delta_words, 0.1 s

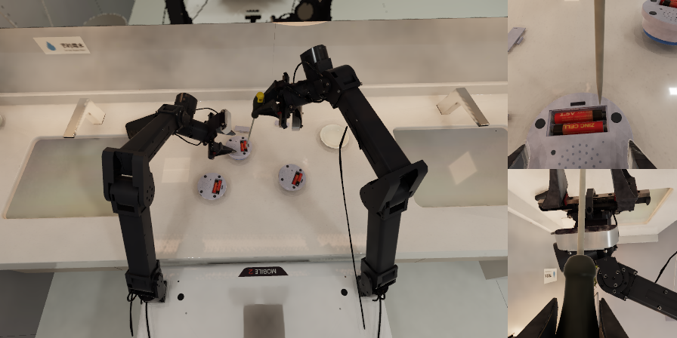R 8 578 499, -85 51 8, -11 -3 -99, 26. L -76 756 508, 81 58 5, 7 -2 -100, 65. Camera 826, -1 88 48, 100 1 0

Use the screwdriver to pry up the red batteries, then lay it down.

R down 2 near 1 tipnear 1 close 26 L left 1 away 2 tipaway 0 close 1
